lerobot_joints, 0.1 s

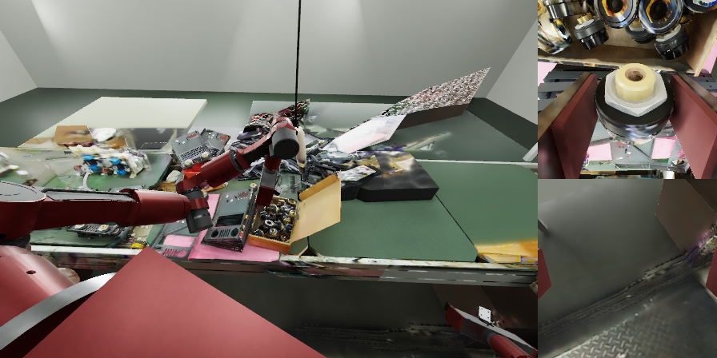R joints 110 -78 -86 -77 18 54 -9, 613 -408 -84, 70 3 -71, 2 -100 -2, 92. L joints -135 -88 137 -95 -36 133 10, 531 298 154, -7 19 -98, -92 -38 0, 38. Torso joints 553. Base. Head 29 40. Camera 83 30 704, 67 36 -65, 48 -88 1
{"right_j1.pos": 109.8, "right_j2.pos": -77.7, "right_j3.pos": -85.9, "right_j4.pos": -76.9, "right_j5.pos": 18.0, "right_j6.pos": 53.6, "right_j7.pos": -9.3, "right_grip.pos": 99, "left_j1.pos": -135.2, "left_j2.pos": -87.8, "left_j3.pos": 136.8, "left_j4.pos": -94.7, "left_j5.pos": -36.2, "left_j6.pos": 132.9, "left_j7.pos": 10.4, "left_grip.pos": 42, "t1.pos": 552.8, "forward.pos": 0.0, "left.pos": 0.0, "turn_left.pos": 0.0, "pan.pos": 28.5, "tilt.pos": 40.1}

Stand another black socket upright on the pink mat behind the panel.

{"right_j1.pos": 109.8, "right_j2.pos": -77.7, "right_j3.pos": -85.9, "right_j4.pos": -77.0, "right_j5.pos": 18.0, "right_j6.pos": 53.6, "right_j7.pos": -9.3, "right_grip.pos": 99, "left_j1.pos": -133.1, "left_j2.pos": -84.0, "left_j3.pos": 128.5, "left_j4.pos": -108.6, "left_j5.pos": -38.7, "left_j6.pos": 136.0, "left_j7.pos": 5.8, "left_grip.pos": 0, "t1.pos": 552.8, "forward.pos": 0.0, "left.pos": 0.0, "turn_left.pos": 0.0, "pan.pos": 28.4, "tilt.pos": 40.0}
